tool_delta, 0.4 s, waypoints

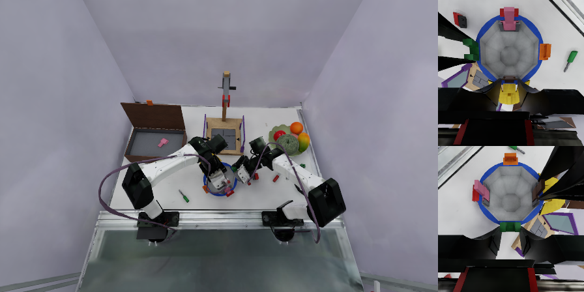R 102 849 351, -74 67 -11, -55 -50 67, 44. L -14 824 344, 30 95 -9, -82 21 -53, 42. Camera 973, 1 87 50, 100 -2 0

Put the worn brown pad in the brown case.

R501500500500500499456 L499500500500500500496
